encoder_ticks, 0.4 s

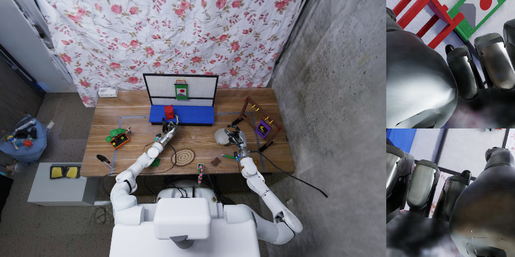R joints -84 -61 -4 -115 56 17 -17, 535 -256 253, 54 80 25, -82 43 39, 32, tips 1 -150 239, 2 -191 240, 9 -149 145, 31 -152 139, 49 -153 126. L joints 20 28 73 -46 153 48 -6, 701 122 126, 94 27 23, 21 -95 25, 77, tips -42 128 229, -43 221 226, -17 158 128, 3 162 122, 21 171 111. Camera -80 -21 1379, 48 -2 -88, -2 -100 1
1087,1354,2008,744,2685,2240,1852,32,1,-150,239,2,-191,240,9,-149,145,31,-152,139,49,-153,126,2277,2361,2876,1526,3786,2596,1985,77,-42,128,229,-43,221,226,-17,158,128,3,162,122,21,171,111

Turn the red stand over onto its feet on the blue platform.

1087,1354,2008,744,2685,2240,1852,34,1,-151,239,2,-190,240,9,-149,145,31,-152,139,49,-153,126,2257,2326,2869,1596,3762,2619,2027,80,-42,129,229,-43,220,226,-17,158,128,3,162,122,21,171,111
